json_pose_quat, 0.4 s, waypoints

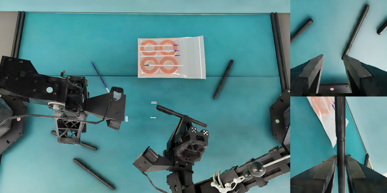R -17 -92 119, 95 -5 -31, 28 -36 89, 9. L -16 173 141, 1 4 -100, -100 4 -1, 24. Camera -167 7 801, 30 0 -95, 1 -100 0
{"right": {"position": [-0.017, -0.092, 0.119], "rotation": [0.346, 0.676, 0.446, 0.473], "gripper": 0.009}, "left": {"position": [-0.016, 0.173, 0.141], "rotation": [0.019, -0.692, 0.722, 0.013], "gripper": 0.024}}

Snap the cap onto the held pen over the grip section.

{"right": {"position": [-0.005, -0.129, 0.116], "rotation": [0.236, 0.856, 0.265, 0.377], "gripper": 0.000}, "left": {"position": [-0.017, 0.186, 0.146], "rotation": [0.072, -0.700, 0.708, 0.067], "gripper": 0.026}}
